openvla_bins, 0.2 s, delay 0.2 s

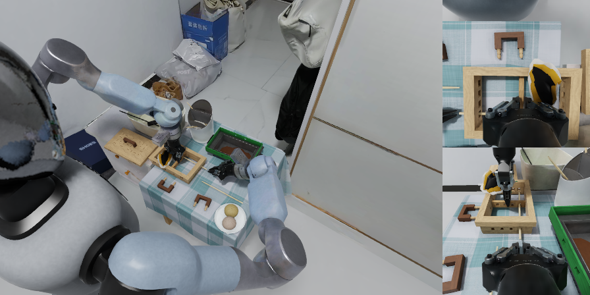R -49 100 1172, -65 9 75, 52 -66 53, 8. L -191 62 1202, 0 62 78, -85 -41 33, 10. Camera 1001, 0 -62 -78

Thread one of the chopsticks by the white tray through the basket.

122 125 130 128 128 128 2 128 128 128 128 128 128 0
